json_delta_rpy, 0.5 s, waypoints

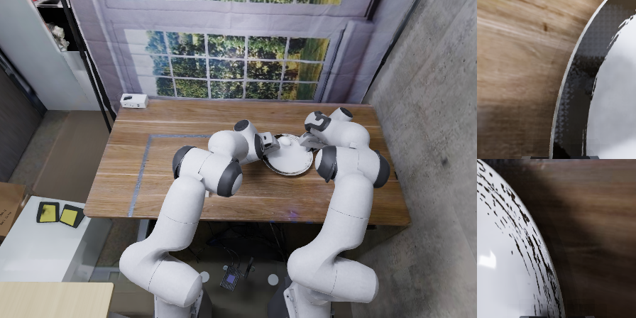R 667 -345 32, -6 36 -93, 12 -92 -37, 11. L 618 -102 38, 6 -41 -91, 15 -90 41, 11. Camera -187 32 1217, 56 -1 -83, 0 -100 1

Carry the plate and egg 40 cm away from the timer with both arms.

{"right": {"position": {"x": -2.0, "y": 2.6, "z": -13.0}, "rotation": {"roll": 1.7, "pitch": 0.0, "yaw": 2.1}, "grip": 0.09}, "left": {"position": {"x": 8.2, "y": -6.4, "z": -17.1}, "rotation": {"roll": 1.6, "pitch": -0.3, "yaw": 0.5}, "grip": 0.10}}
